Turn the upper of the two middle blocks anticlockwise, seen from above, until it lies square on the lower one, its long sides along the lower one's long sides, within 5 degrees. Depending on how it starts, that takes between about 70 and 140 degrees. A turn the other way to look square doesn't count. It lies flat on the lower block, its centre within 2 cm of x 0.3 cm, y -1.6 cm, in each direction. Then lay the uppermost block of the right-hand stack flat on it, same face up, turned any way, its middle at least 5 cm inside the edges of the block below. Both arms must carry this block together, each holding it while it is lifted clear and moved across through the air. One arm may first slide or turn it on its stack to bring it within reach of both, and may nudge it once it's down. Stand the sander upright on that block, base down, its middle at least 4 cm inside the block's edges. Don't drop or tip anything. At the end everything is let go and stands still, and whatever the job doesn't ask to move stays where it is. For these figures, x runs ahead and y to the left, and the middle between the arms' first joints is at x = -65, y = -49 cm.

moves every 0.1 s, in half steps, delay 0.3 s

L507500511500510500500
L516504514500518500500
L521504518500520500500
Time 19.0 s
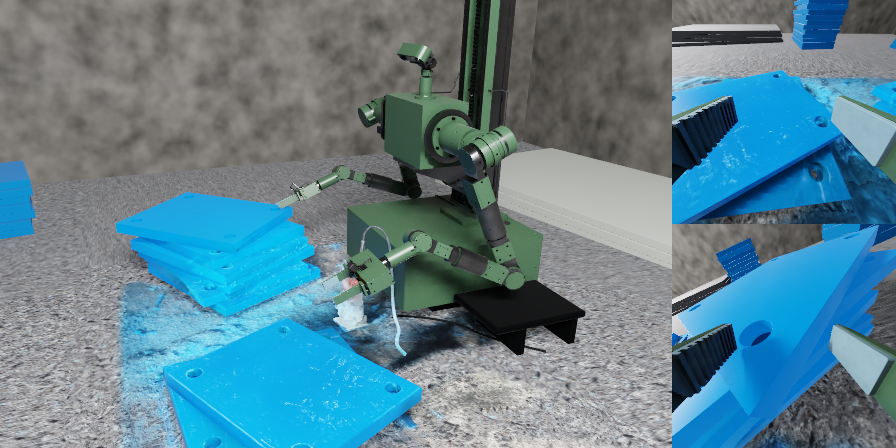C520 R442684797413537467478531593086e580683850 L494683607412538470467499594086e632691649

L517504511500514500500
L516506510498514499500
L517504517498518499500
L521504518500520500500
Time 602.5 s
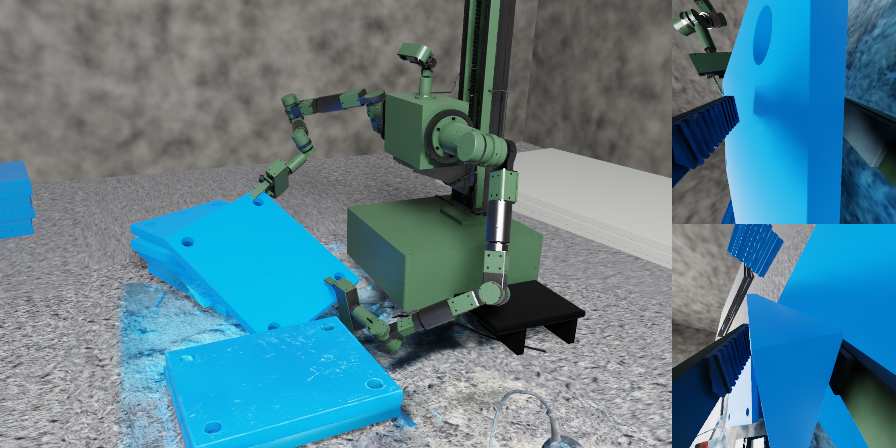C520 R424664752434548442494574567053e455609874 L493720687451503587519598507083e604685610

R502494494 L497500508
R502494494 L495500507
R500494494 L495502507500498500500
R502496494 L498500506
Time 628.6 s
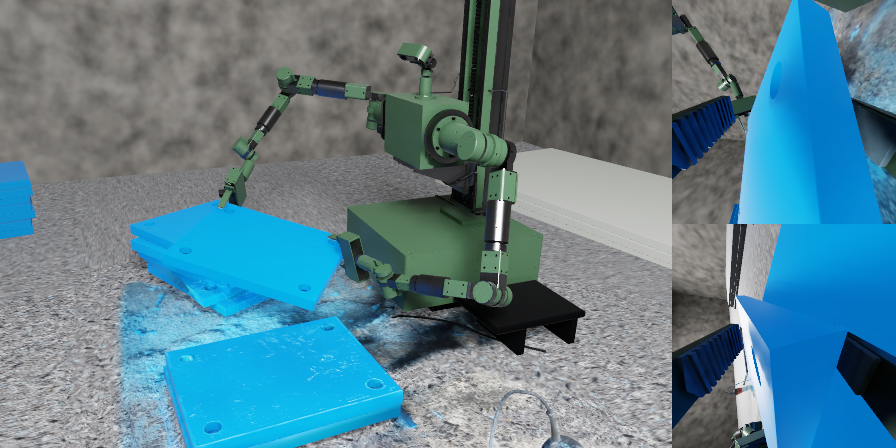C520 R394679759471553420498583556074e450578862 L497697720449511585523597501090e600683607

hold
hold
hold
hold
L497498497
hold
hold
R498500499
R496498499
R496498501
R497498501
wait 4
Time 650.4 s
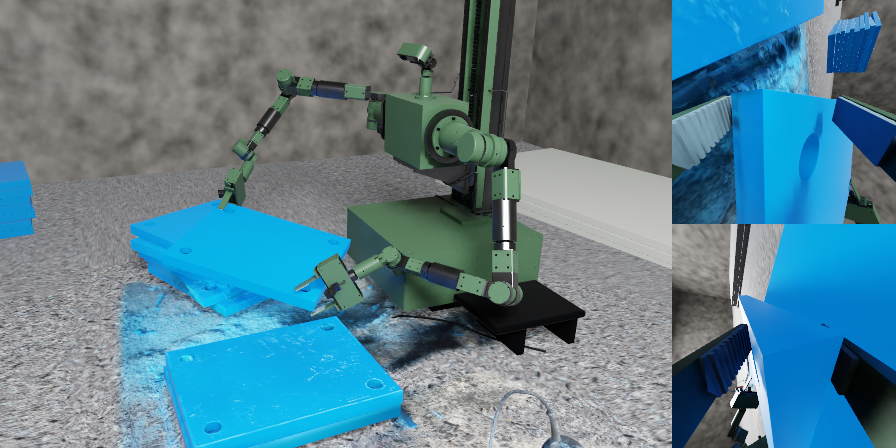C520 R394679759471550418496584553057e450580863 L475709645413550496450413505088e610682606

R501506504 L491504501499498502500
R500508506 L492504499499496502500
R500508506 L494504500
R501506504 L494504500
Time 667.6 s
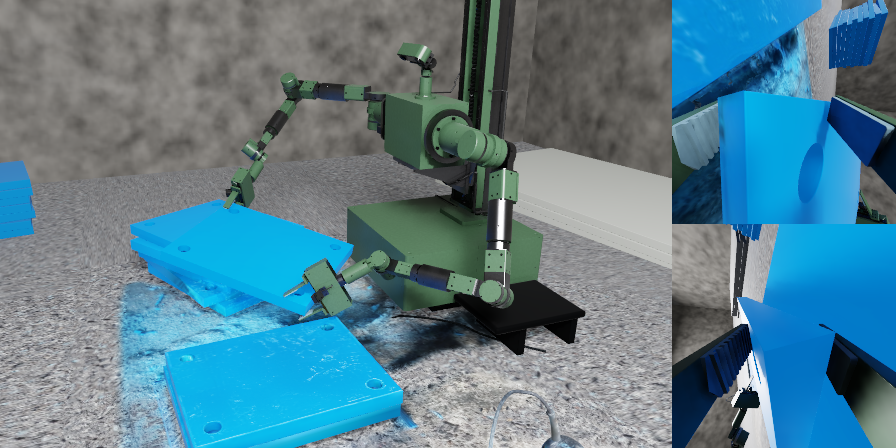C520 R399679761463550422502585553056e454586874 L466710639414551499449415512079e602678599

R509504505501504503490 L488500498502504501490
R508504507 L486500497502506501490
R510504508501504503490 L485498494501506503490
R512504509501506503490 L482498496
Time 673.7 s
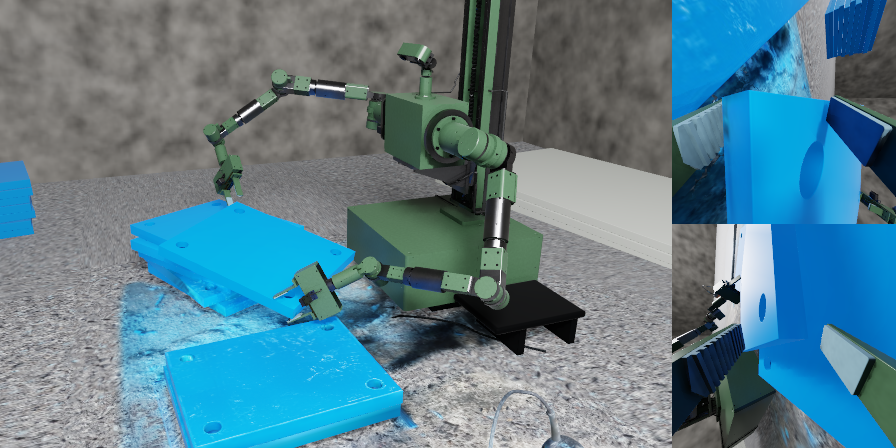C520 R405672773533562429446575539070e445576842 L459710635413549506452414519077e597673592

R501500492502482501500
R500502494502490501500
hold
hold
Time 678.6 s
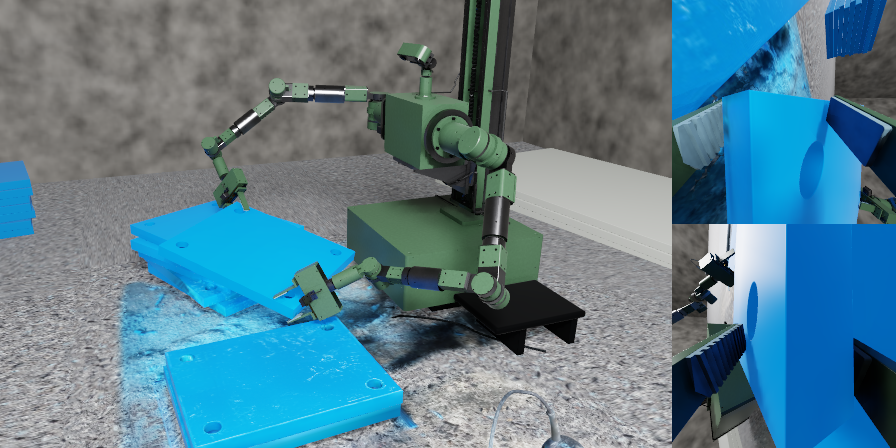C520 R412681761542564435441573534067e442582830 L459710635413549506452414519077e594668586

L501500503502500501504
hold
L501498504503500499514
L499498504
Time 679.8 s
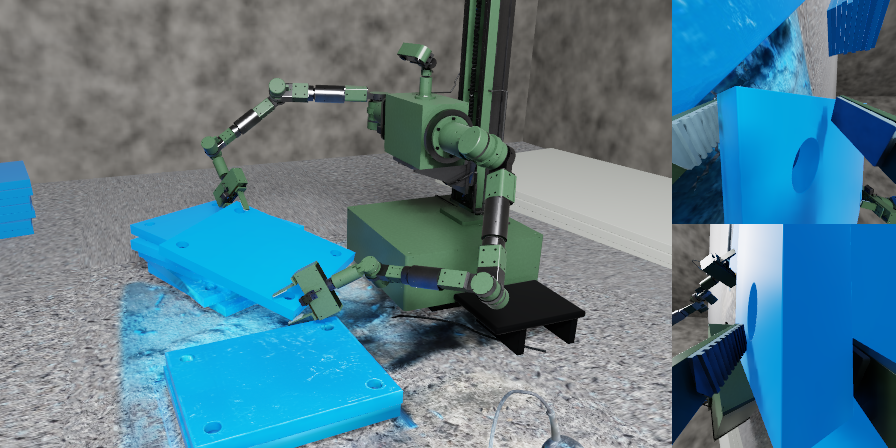C520 R412681761542563435441574534066e442582830 L459710636414550509452414519086e593668586

L495498507506504502500
L495496507506504502500
L495496507506504502500
L495496507508504503506
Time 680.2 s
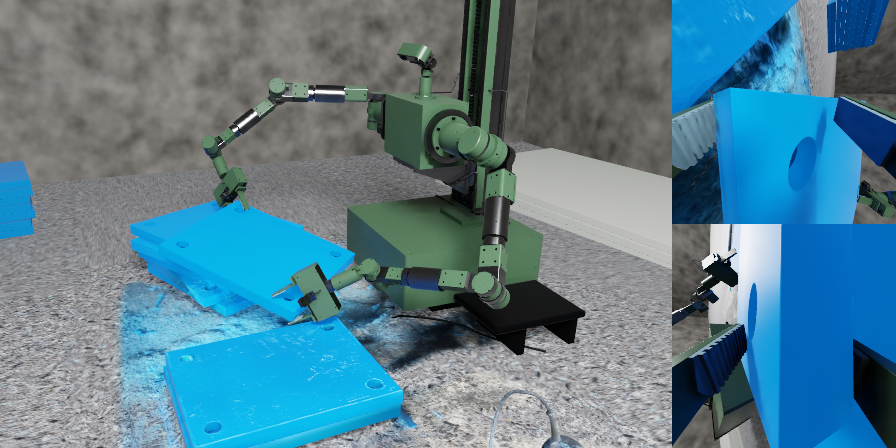C520 R413680761542563435441574534065e443581830 L459710636414550511453414519090e594667586

L495494509508504503500
R495504502 L495494509506504502500
L497494509506504502500
L497494509506504502500
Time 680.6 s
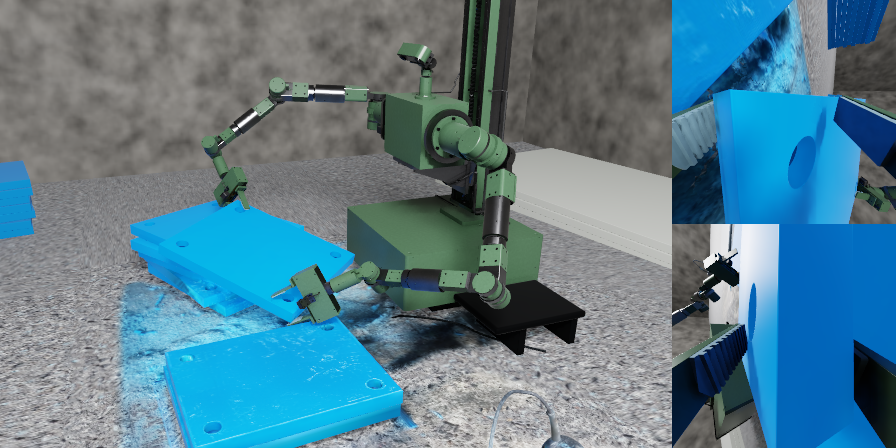C520 R413680761542563435442574534064e443581830 L458711636414549515454413518090e594666585

L497494508506502502500
L495492507
L497492508
L497494508
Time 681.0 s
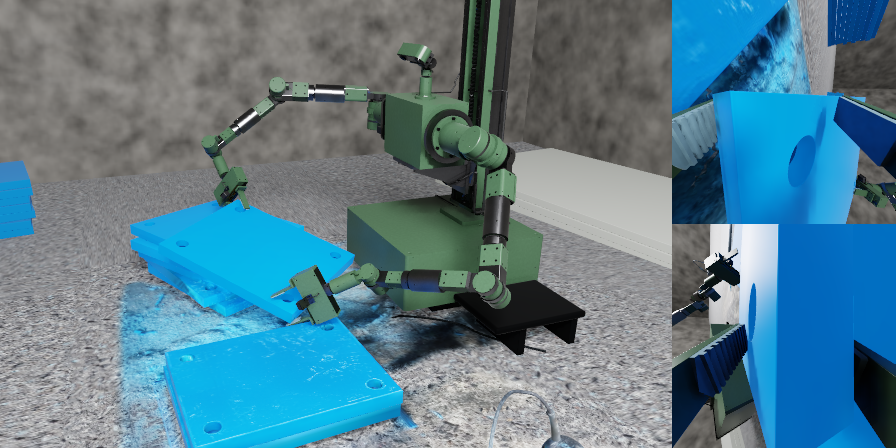C520 R413680761542563435442574534064e443581830 L458711636414548517454413518090e594666584

L497494508
L499492508
L499492508
L497494508
L497492508
L499492508
L500492506
L498492506
L497494508
L499494508
L497492508
L497492508
L497494508
L497494508
L499492508
L499492508
R497504501 L497494508
R497504501 L498492506
R499506502 L499492508
R500506500 L499494508
R499506502 L498494506
R499506504 L497494508
R499508504 L497492508
R499508504 L499494508
R499508504 L499496508
R499510504 L500496506
R499510504 L500496506
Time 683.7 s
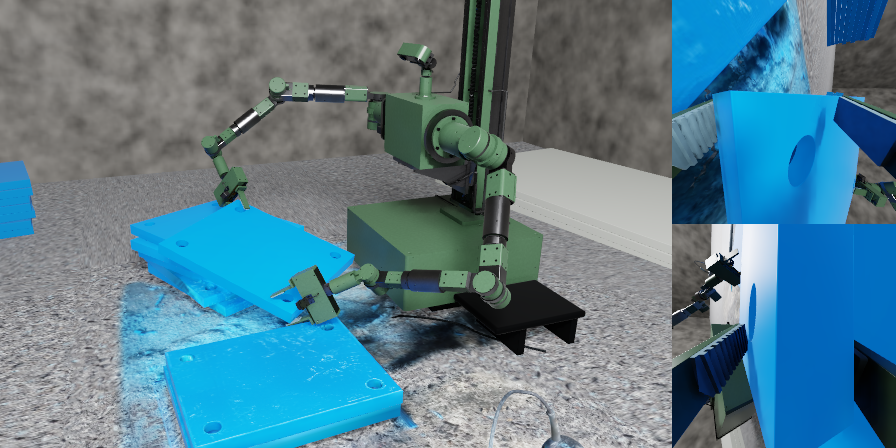C520 R413680761542563435442574533064e443581830 L458711636414548517455413518090e594666584

R499510504 L500498506
R499510504 L500498506
R501512504 L500500506
R500512506 L500500506
R498514506 L501500504
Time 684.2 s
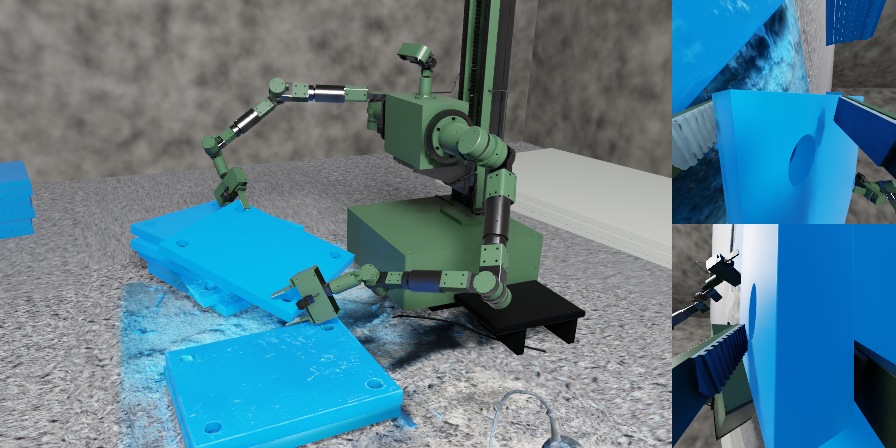C520 R413680761542562434442574533064e443581831 L458711636414548517455412519090e594666585

R499514504 L501500504
R501514504 L501500504
R500514506 L501500504
R498514506 L501500504
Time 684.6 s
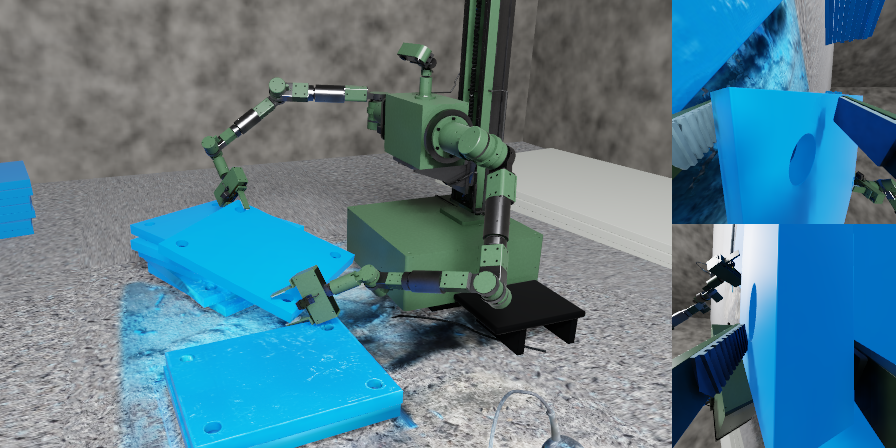C520 R413680761542562434442575533064e443581831 L458711637414547518456412519090e594666585

R499514504 L501498504
R501514504
R500514506 L501500504
R499512504
R499514504
R501514504 L501500504
R501514504 L501500504
R499512504
R499514504 L499498504
R498514506 L501498504
R499514504 L501498504
R501512504
R500514506
R498514506 L501500503
R499516504 L501498503503498497500
R499516504 L503498503
R498518506 L504496501
R498518506 L504496501503500497500
R499518504 L504496501
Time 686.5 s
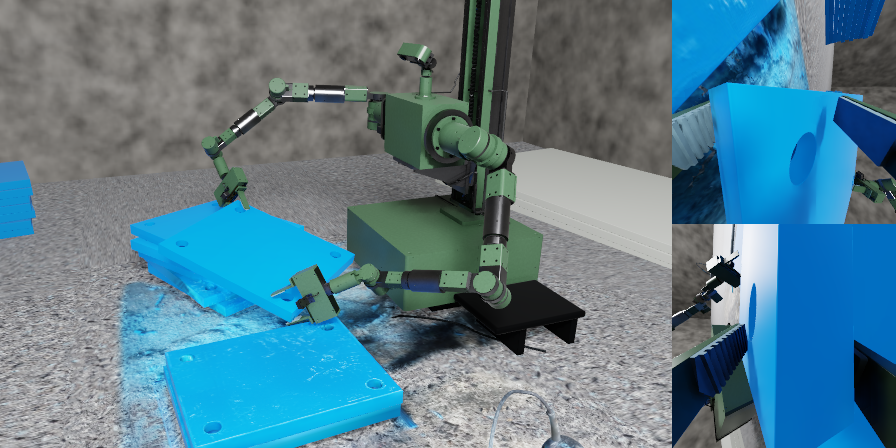C520 R413680761542562434443575533064e443582831 L458710637414548517456412519090e594666584

R499520504 L503496499501498498500
R499520504 L505498498
R501522504 L505498498501498496500
R501520504 L503500499
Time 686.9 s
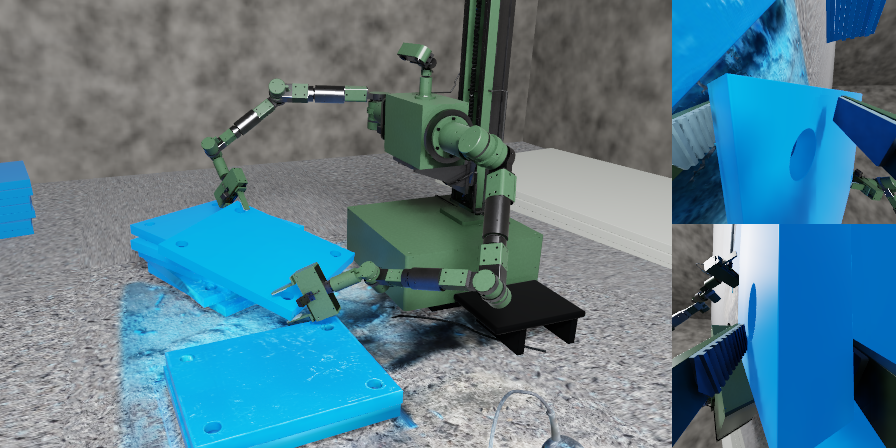C520 R413681761542562434443575534065e442582831 L458709637414548518455413520089e593664583

R499520504
R499520504 L498502499
R501520504 L496504499
R501520504 L496504499502498501500
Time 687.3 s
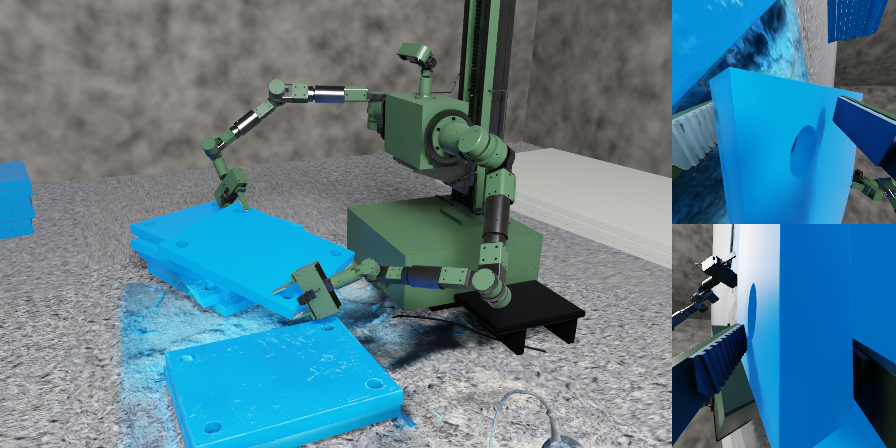C520 R412681761542562434443575534065e442583831 L459709638415549518454414520088e593664582

R499520504 L496504501
R499522504 L496504501501498503500
R499522504 L494504500
R499520504 L495504502
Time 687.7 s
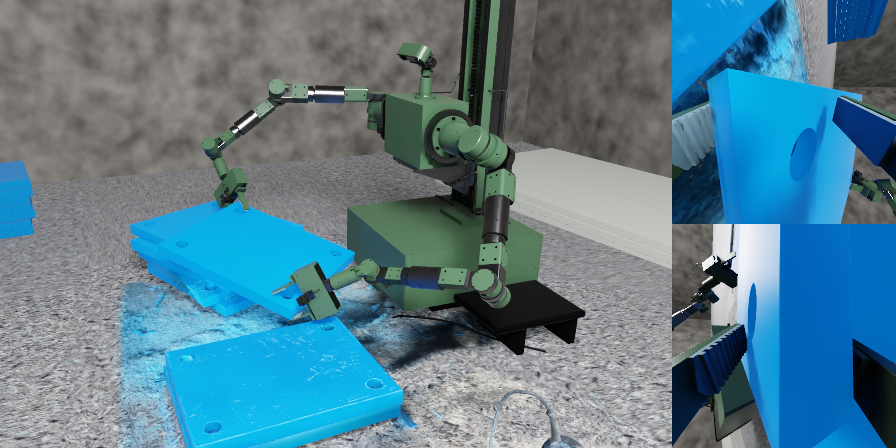C520 R412681761542562434443575534065e442583831 L458709638415549518454413519088e593664583

R499520504 L493502502502500501500
R501520504 L496504501
R499522504 L496502501
R499520504
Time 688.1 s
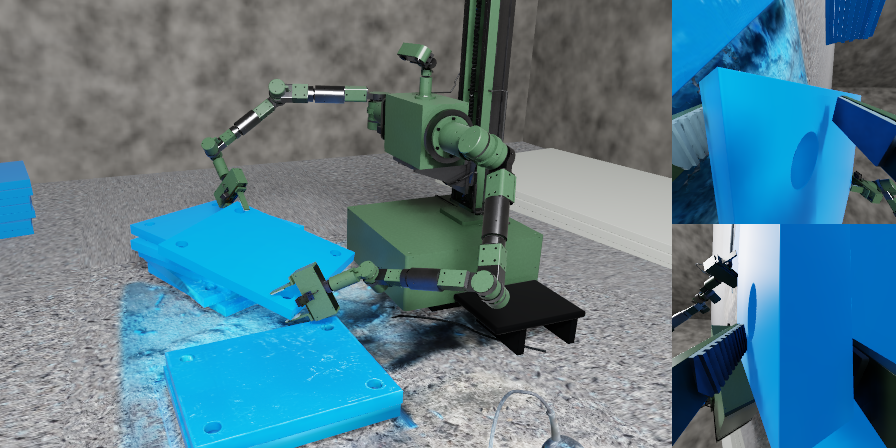C520 R412681761542562434443575534065e442583831 L457710638414548517455412518088e593666584

R501522504 Le504506506
R499520504 Le506506507
R499522504
R501520504
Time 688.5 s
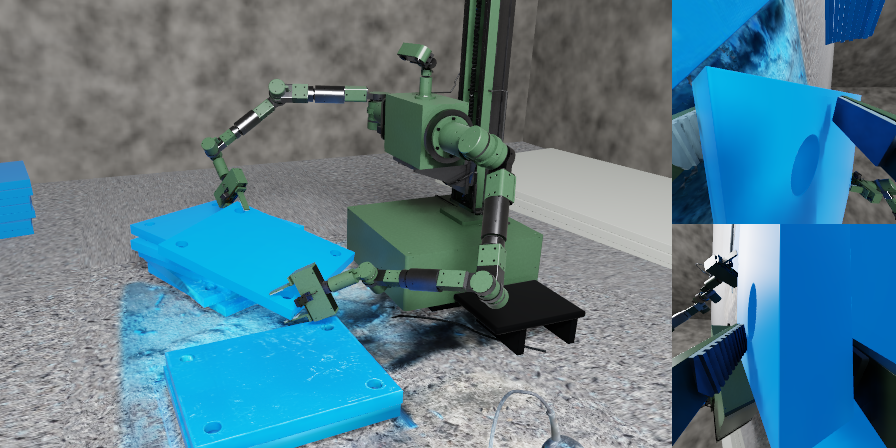C520 R412681761542562434443575534065e442583831 L457710638414547518455412518088e592666585

R501520504
R499520504
R499520504
R499520504
R499520504
R499520504
R499520504
R501520504
R501520504
R499520504
R499520504 Le498494493
R499520504
R499520504
R501520504
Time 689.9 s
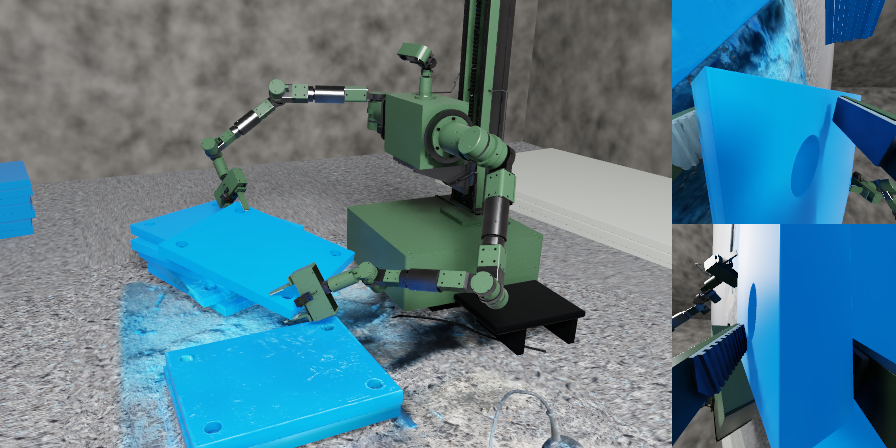C520 R412681761542562434443575534065e442583831 L456710638414547518456412518088e593667585

R501520504
R499520504
R499520504
R499520504
R501520504
R499520504
R499520504
R499520504
R499520504
R499520504
R501520504 L503504499502498501490
R499518504 L503504499
R499516502 L504504501502500501481
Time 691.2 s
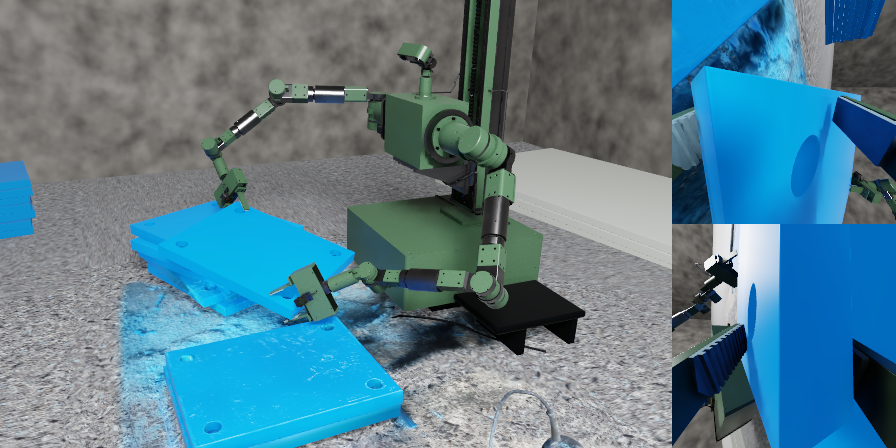C520 R412681761542562434443575534065e442583831 L456710638414547518456412518088e593666585

R499516502 L502502501503500499481
R499514502 L502502501501500498481
R499510502 L500500500500500500491
R500508500 L500500500500500500491
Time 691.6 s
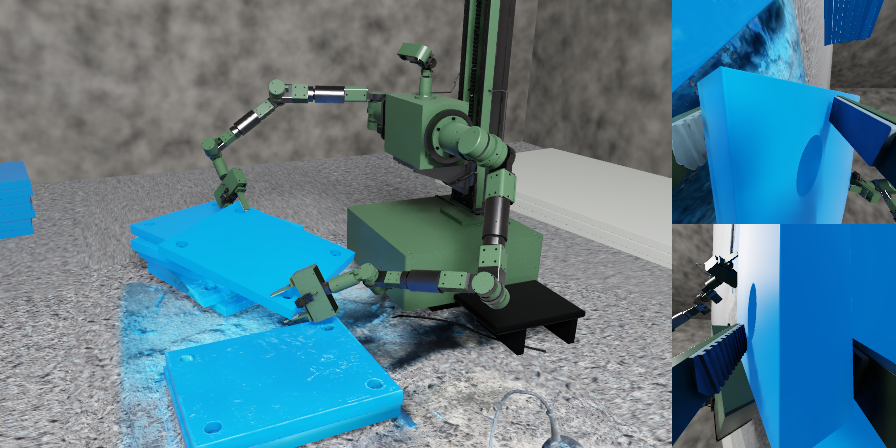C520 R412681761542562434443575534065e442583831 L457710638413547518456412517082e594667586

R500508500 L499500502501500498491
R499506502 L499498502
R499504502
R500502500 L500498500
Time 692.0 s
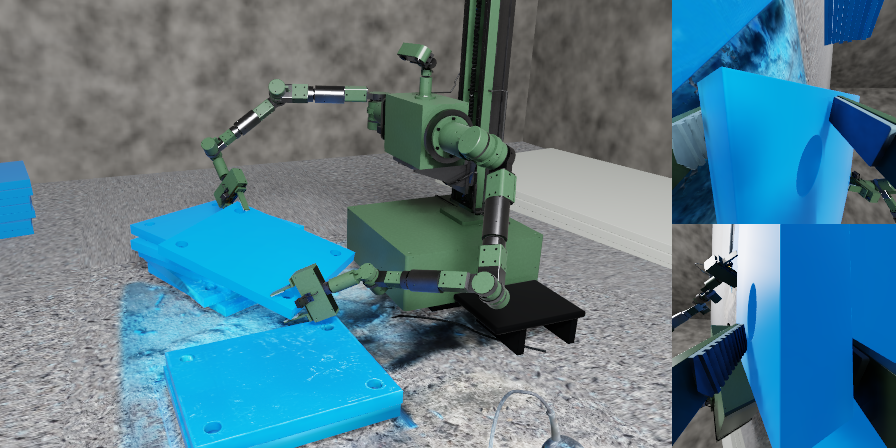C520 R412681761542562434443575534065e442583831 L457710638413547518456412517082e593667585

R500502500 L499496502
R500500500 L499496502
R500500500 L499496502
R500500500500498500490 L499494502
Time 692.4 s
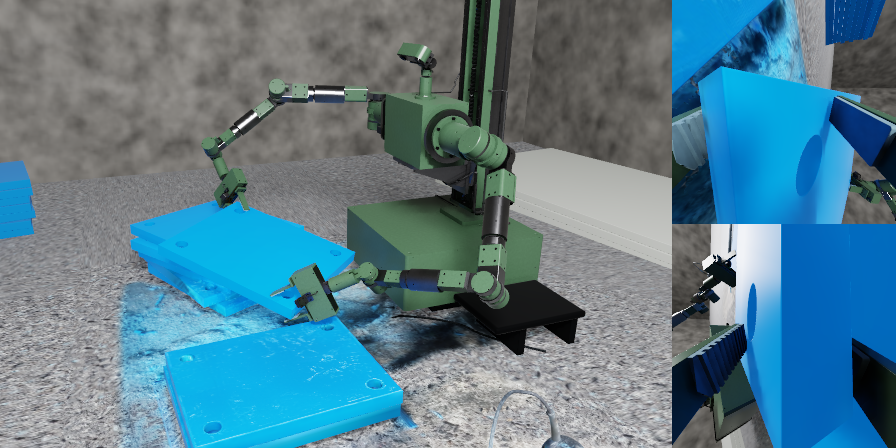C520 R412681761542563434442574534066e442582831 L457710638414548517455412518082e593666585

R501498498 L499494502
R501496498 L497494501
R501494498 L497494501
R501496498 L499494504
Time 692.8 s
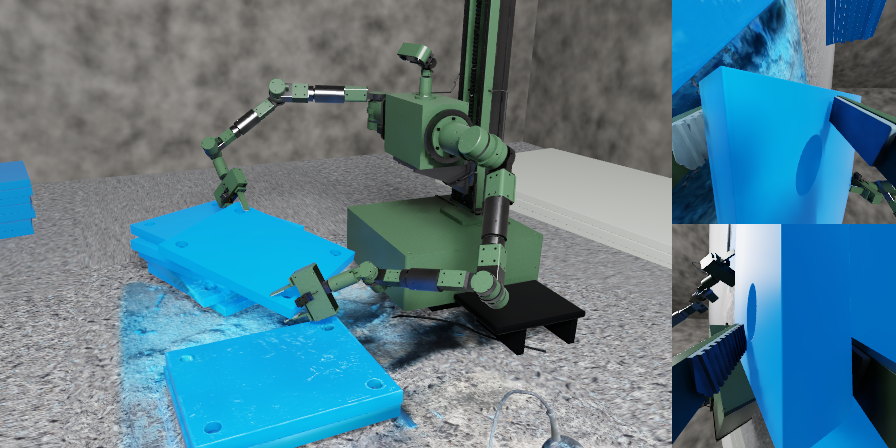C520 R412681761542563435443574535066e442582830 L457710638414548517455413518082e593666585

R501496498 L499494504
R501494498 L497492503
R501494498 L497490503
R501494498 L497490503
